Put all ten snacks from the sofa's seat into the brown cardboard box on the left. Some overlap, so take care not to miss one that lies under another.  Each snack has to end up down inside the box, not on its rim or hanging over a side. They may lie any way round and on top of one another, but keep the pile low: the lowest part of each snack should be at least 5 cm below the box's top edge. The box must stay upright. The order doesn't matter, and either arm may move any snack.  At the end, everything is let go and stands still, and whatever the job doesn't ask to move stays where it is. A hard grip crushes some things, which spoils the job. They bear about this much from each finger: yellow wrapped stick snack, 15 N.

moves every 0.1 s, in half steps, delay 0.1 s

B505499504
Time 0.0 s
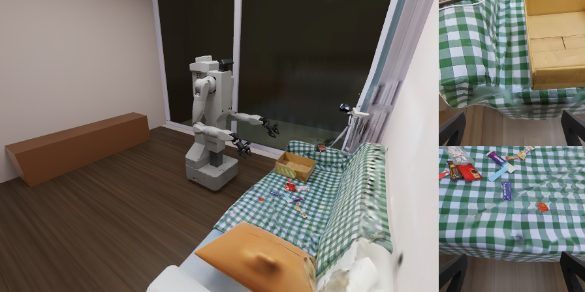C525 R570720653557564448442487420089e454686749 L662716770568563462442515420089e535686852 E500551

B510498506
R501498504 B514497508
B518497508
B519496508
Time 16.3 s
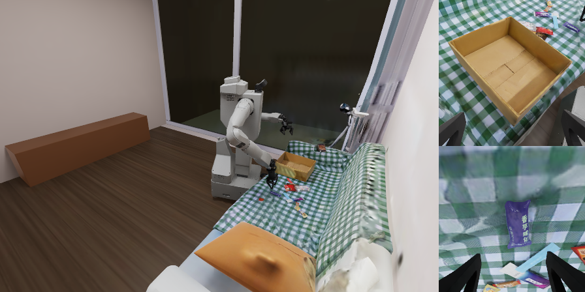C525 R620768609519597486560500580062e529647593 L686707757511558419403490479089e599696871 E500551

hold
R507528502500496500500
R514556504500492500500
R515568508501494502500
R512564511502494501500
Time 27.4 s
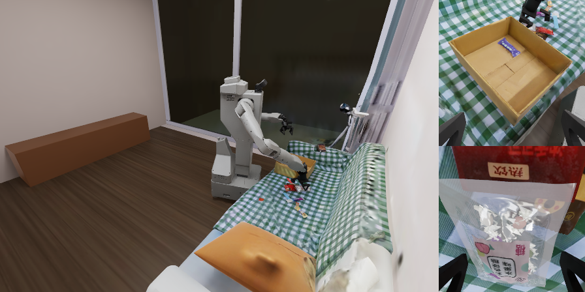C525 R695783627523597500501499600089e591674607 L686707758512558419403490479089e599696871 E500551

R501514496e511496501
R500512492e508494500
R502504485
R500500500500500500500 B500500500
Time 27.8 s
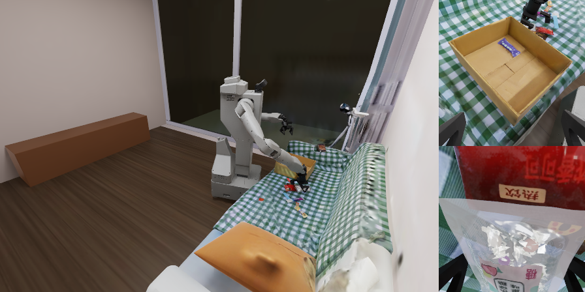C525 R694786627522598501500499600089e592674607 L686707758512558419403490479089e599696871 E500551

R500500500
R498502499
hold
hold
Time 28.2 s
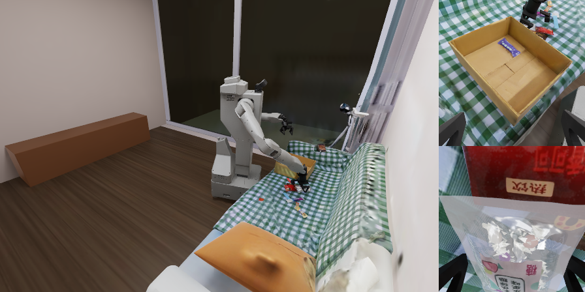C525 R694786626522598500500500600089e592674607 L686707758512558419403490479089e599696871 E500551

R499502498
R499504496
R498508494
R501510496
R501512496
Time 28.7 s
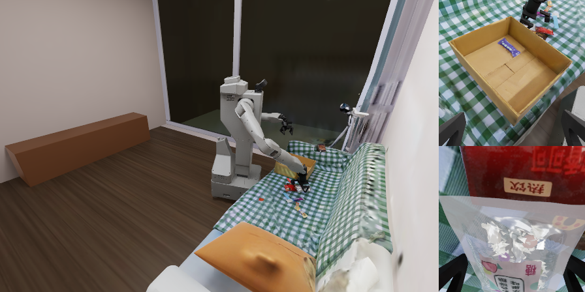C525 R694787625522598501500499600089e592674607 L686707758512558419403490479089e599696871 E500551

R499512498
R500510500
R500510500
R500510500499500498495
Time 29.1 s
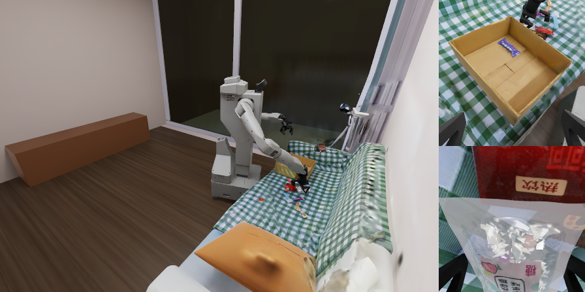C525 R694787625522598501500499600089e592674607 L686707758512558419403490479089e599696871 E500551

R498510501499500498495
R499510502500500500495
R497510503500500500495
R495510504500500500495
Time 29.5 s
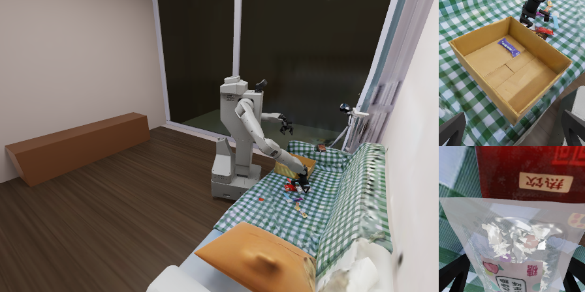C525 R695787624523597500500500600084e592674607 L686707757512558419403490479089e599696871 E500551

R497510503500500500495
R497510503500500500507
R495510504
R495510506
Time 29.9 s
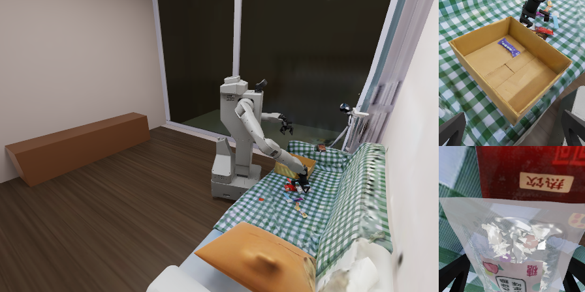C525 R695787624523597500500500600084e592674607 L686707757512558419403490479089e599696871 E500551

R497510503
R497510503
R497510505
R497508503
R495510504
R497510503
R497482503
R495454504
R496406501501502502500
R504366491500506500500
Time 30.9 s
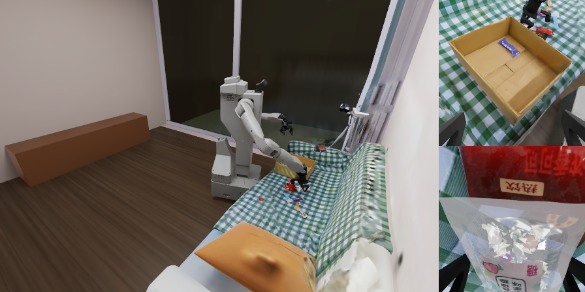C525 R692782628520598501500499600084e590671605 L686707757512558419403490479089e599696871 E500551

R516342485499508496500
R514342490499508496500
R502350501499508498500e481428464
R500354508500510500500e488428466
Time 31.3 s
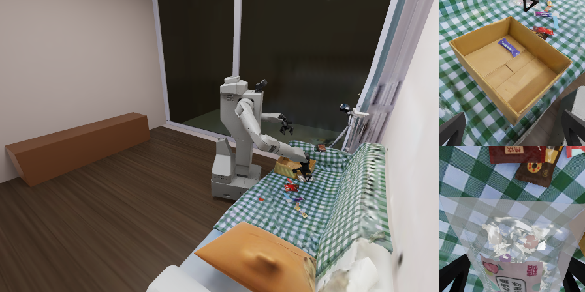C525 R694752627522598500507498600084e585660598 L686707757512558419403490479089e599696871 E500551

R506356513498510501500e495434474
R517356524499508496500
R523408541498508494500
R517458564499506498500
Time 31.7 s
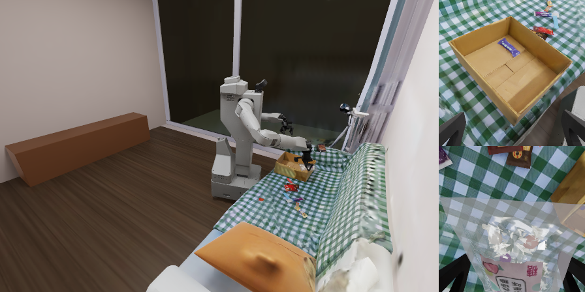C525 R696727631523597497515499599084e586651595 L686707757512558419403490479089e599696871 E500551

R513496602501508502500e556504519
R523500641502508499500e577514534
R534488659501508498500
R538482658501510498500
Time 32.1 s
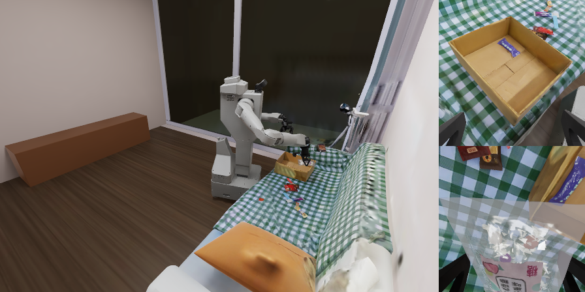C525 R698729652520598495524500597084e597653600 L686707757511558419403490479089e599696871 E500551

R534488651501510498500
R530492652501510498500
R527494640501508498500
R525496634502508499500e572544575
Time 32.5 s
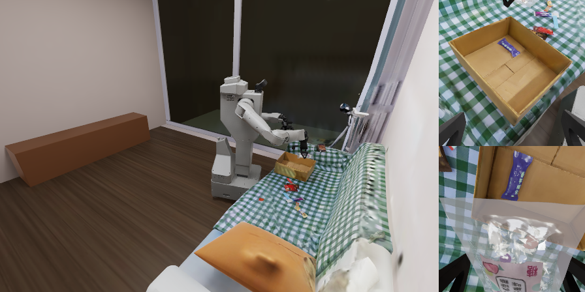C525 R705727683522597493533500594084e614660613 L686707757511558419403490479089e599696871 E500551

R516522597500506500500e548548563
R509550566502506501500
R499596540501506502500
R501626516498510501500
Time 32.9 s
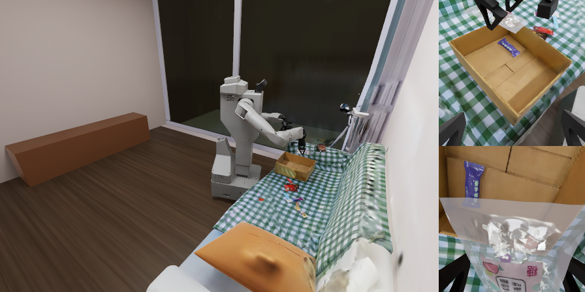C525 R708735697522597493536498593084e622667623 L686707758512558419403490479089e599696871 E500551

R498644513499510502500
R496648514499510502500
R498630513501506502500e487572550
R497612511501504502500e484566546
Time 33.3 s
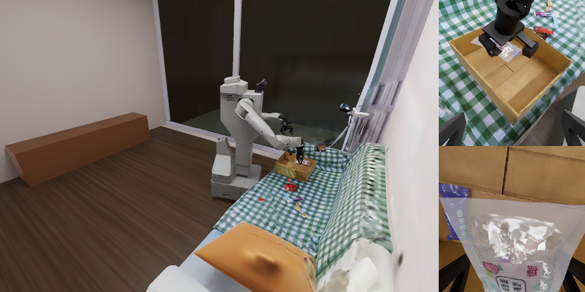C525 R708763697521597490543500590084e621678631 L686707758512558419403490479089e599696871 E500551

R495586506
R496564501
R502536499
R506520500
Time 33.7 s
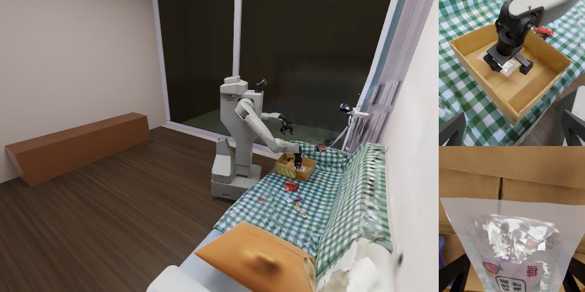C525 R707778698520598490544500590084e619686636 L686707758512558419403490479089e599696871 E500551

R504510499499498498514e492516507
R504504499499498498506e491514505
R496506501
hold
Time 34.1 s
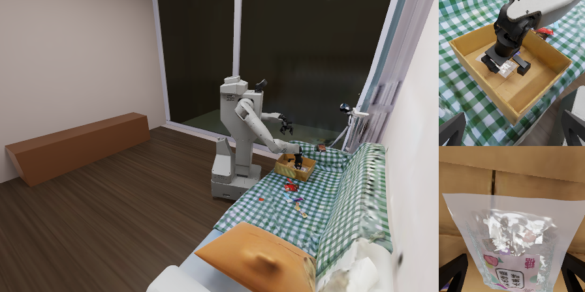C525 R708778698521597491544499590088e618688638 L686707758512558419403490479089e599696871 E500551

hold
hold
R501470498
R499442498
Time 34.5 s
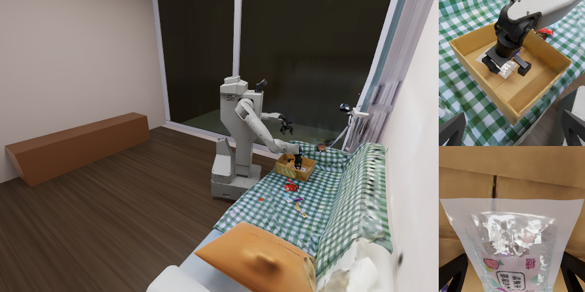C525 R707778698520597490544500590088e618687636 L686707758512558419403490479089e599696871 E500551

R496416495502498499500
R501400481504496499500
R490408457504494499500
R476422447502492499500
